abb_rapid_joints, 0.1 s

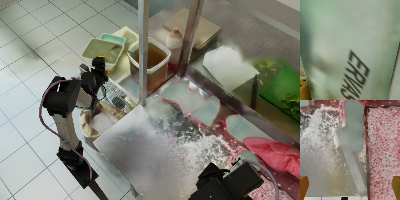R joints -13 76 98 -83 -6 -11, 277 -274 317, 51 0 -86, 0 -100 0, 94. L joints 35 107 34 72 2 -91, 388 491 153, 84 54 -2, 1 1 100, 74. Camera -11 -244 1056, 38 39 -84, 72 -70 0
T_ROB_R: MoveAbsJ [-12.7,75.9,98.3,-82.6,-5.9,-10.9], vmax, fine, tool0;
T_ROB_R: g_MoveTo 94.0;
T_ROB_L: MoveAbsJ [34.7,107.2,34.3,71.5,1.8,-90.7], vmax, fine, tool0;
T_ROB_L: g_MoveTo 74.0;

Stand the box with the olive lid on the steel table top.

T_ROB_L: MoveAbsJ [34.6,100.4,35.7,63.6,1.8,-90.7], vmax, fine, tool0;
T_ROB_L: g_MoveTo 33.4;
